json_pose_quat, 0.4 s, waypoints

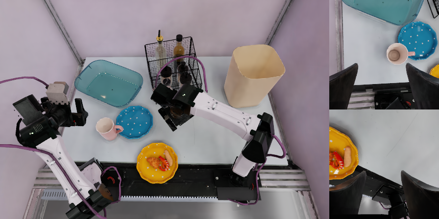R 192 -56 199, 37 6 -93, 57 -80 17, 62. L 186 354 290, 81 -7 -58, -8 -100 1, 86. Camera -198 -23 943, 52 4 -86, 1 -100 -4
{"right": {"position": [0.192, -0.056, 0.199], "rotation": [0.030, 0.931, 0.312, 0.188], "gripper": 0.062}, "left": {"position": [0.186, 0.354, 0.290], "rotation": [0.020, 0.888, -0.033, 0.459], "gripper": 0.086}}

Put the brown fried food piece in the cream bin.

{"right": {"position": [0.091, 0.060, 0.103], "rotation": [-0.050, 0.858, 0.500, 0.107], "gripper": 0.063}, "left": {"rotation": [0.021, 0.888, -0.033, 0.459]}}
